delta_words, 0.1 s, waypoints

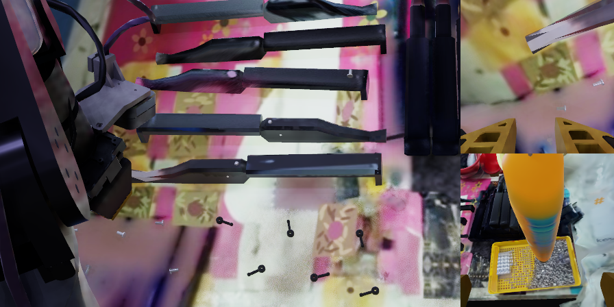R 254 402 271, 10 56 82, 99 1 -12, 93. L -255 675 438, 1 100 -3, 86 -2 -50, 24. Camera 714, -15 81 57, 98 18 0

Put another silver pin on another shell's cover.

R right 0 L left 12 up 13 away 4 tipaway 4 ccw 6 tipleft 1 open 1
